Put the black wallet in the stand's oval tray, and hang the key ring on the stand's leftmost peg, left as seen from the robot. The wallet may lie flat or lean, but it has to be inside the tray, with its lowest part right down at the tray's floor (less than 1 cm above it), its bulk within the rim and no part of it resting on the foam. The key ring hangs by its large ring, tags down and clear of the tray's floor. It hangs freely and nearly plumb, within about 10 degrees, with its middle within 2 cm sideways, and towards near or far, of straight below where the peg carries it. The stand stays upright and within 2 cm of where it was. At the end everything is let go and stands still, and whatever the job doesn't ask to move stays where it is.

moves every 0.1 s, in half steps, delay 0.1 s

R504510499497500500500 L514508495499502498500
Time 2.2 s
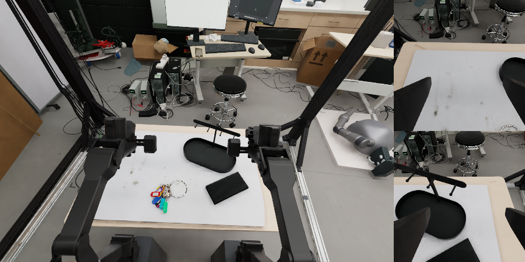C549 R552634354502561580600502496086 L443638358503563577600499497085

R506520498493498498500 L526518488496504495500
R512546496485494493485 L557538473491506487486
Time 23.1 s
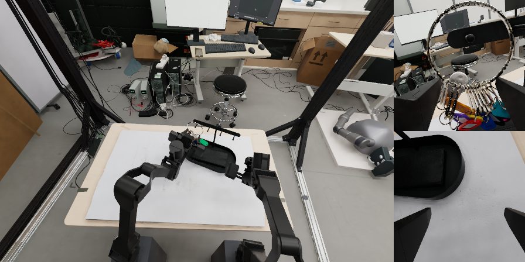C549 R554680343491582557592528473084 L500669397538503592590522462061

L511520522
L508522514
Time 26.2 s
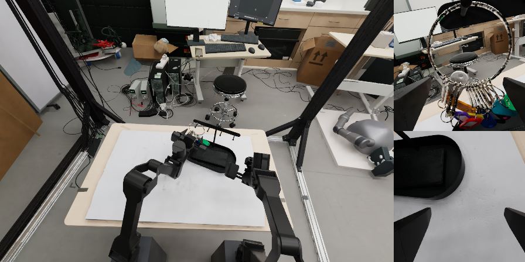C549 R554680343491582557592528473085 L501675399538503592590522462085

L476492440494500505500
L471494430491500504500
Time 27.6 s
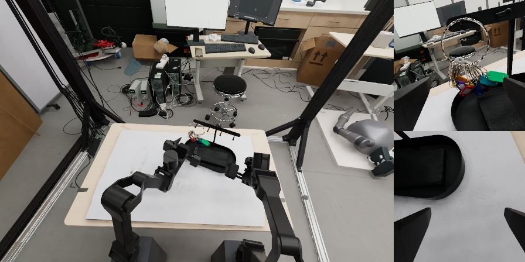C549 R554680343491582557592528473085 L494672382539510592589523460085

hold
hold
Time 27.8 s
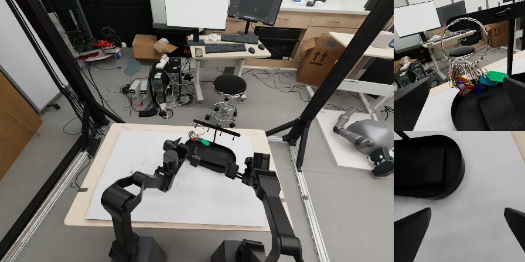C549 R554680343491582557592528473085 L494672382539510592589523460085

hold
hold
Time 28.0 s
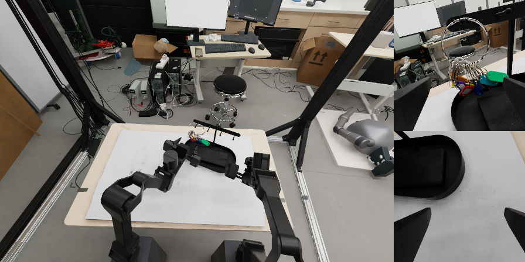C549 R554680343491582557592528473085 L494672382539510592589523460085

hold
hold
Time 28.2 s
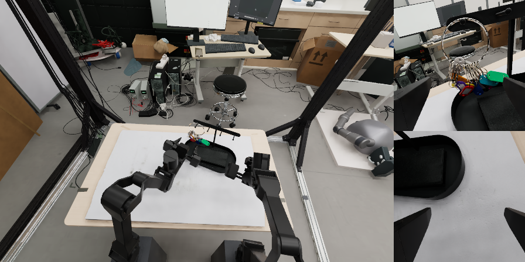C549 R554680343491582557592528473085 L494672382539510592589523460085

done
